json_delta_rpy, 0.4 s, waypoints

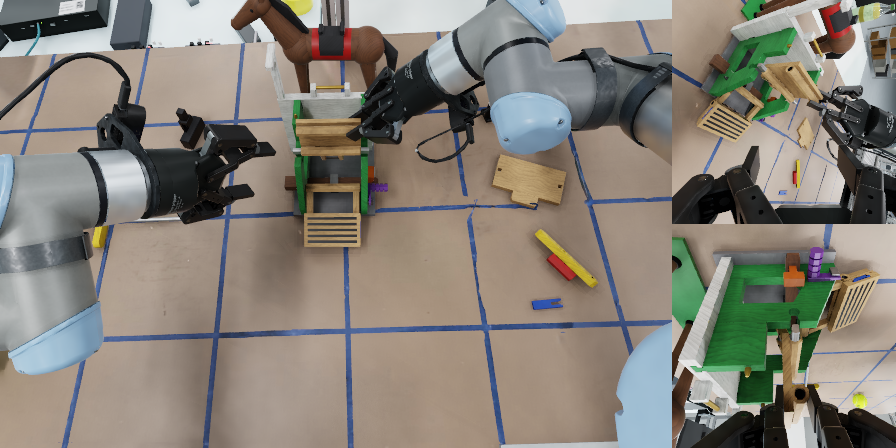R 608 -30 203, 2 70 -71, -100 4 0, 23. L 481 106 289, 46 -62 -64, 37 -52 77, 71. Camera 175 -20 791, 40 4 -91, -2 -100 -5

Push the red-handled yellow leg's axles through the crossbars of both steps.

{"right": {"position": {"x": 0.5, "y": -0.5, "z": -5.1}, "rotation": {"roll": 0.0, "pitch": -0.5, "yaw": 0.1}, "grip": 0.00}, "left": {"position": {"x": 0.3, "y": -0.7, "z": 0.5}}}
